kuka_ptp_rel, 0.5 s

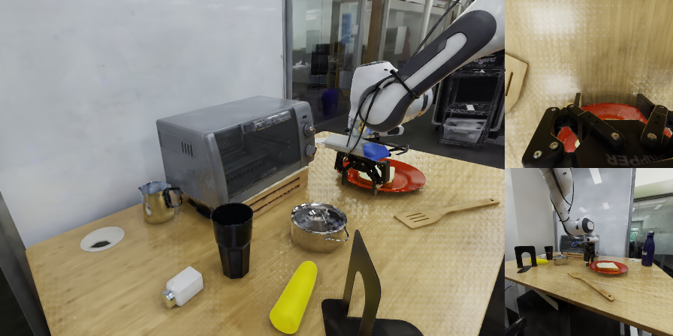R joints -29 34 13 -104 -15 138 83, 619 -192 13, -1 -3 -100, 100 -2 -1, 88. Camera 312 519 411, 66 -63 -41, -70 -72 -3

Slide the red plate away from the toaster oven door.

PTP_REL {A1 -4.14, A2 4.34, A3 -1.84, A4 8.12, A5 1.44, A6 -3.51, A7 -7.72}
